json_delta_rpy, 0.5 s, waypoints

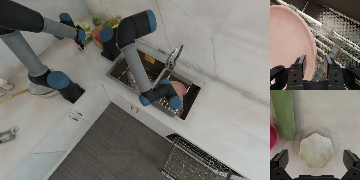R -266 129 52, 0 0 -100, 97 -26 0, 85. L 717 156 13, 2 46 -89, 51 -77 -39, 30. Camera 648 -296 947, -23 34 -91, 83 56 0

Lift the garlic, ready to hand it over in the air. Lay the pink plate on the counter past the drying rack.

{"right": {"position": {"x": 0.5, "y": -0.3, "z": -27.8}, "rotation": {"roll": -0.1, "pitch": -0.1, "yaw": -0.2}, "grip": 0.53}, "left": {"position": {"x": 0.6, "y": 11.2, "z": -22.9}, "rotation": {"roll": 0.0, "pitch": 0.0, "yaw": -0.3}}}
